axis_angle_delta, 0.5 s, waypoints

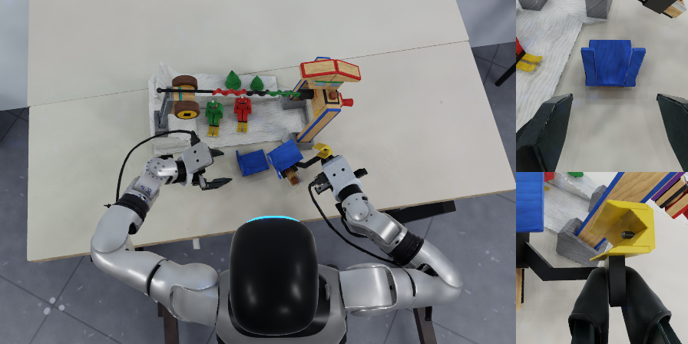R 294 -129 84, 87 32 -37, 42 -87 25, 8. L 293 102 54, 23 -84 -50, -96 -27 1, 62. Camera -32 36 1013, 31 -1 -95, -4 -100 0

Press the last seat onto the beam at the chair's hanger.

right position: 0.0 0.0 0.0; rotation: -0.16 0.90 0.40 0.1; gripper: 0.0
left position: 1.1 -3.4 -2.4; rotation: 0.36 0.24 -0.90 0.4; gripper: 6.2
